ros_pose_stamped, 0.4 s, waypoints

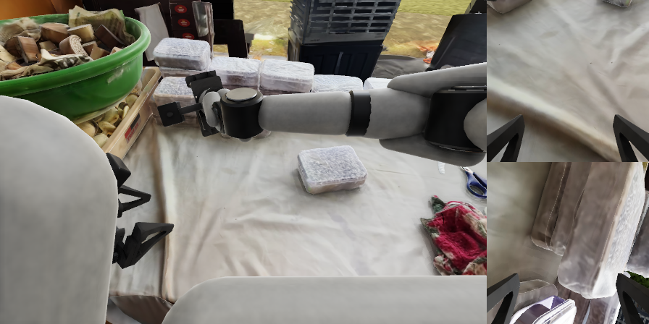R 572 163 94, 75 37 -55, 49 25 84, 85. L 288 216 63, 56 -63 -54, -75 -67 0, 79. Base. Camera 62 60 416, 70 1 -71, 0 -100 -1
right_pose: {position: {x: 0.5722, y: 0.1630, z: 0.0936}, orientation: {x: 0.463, y: 0.748, z: 0.404, w: 0.250}}
right_gripper: {position: 0.0854}
left_pose: {position: {x: 0.2875, y: 0.2164, z: 0.0630}, orientation: {x: 0.801, y: -0.360, z: 0.437, w: 0.194}}
left_gripper: {position: 0.0787}
base: {forward: 0.0000, left: 0.0000, turn_left: 0.000}

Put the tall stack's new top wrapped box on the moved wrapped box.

right_pose: {position: {x: 0.5738, y: 0.1729, z: 0.0950}, orientation: {x: 0.461, y: 0.706, z: 0.450, w: 0.295}}
right_gripper: {position: 0.0725}
left_pose: {position: {x: 0.2876, y: 0.2165, z: 0.0627}, orientation: {x: 0.801, y: -0.360, z: 0.436, w: 0.194}}
left_gripper: {position: 0.0801}
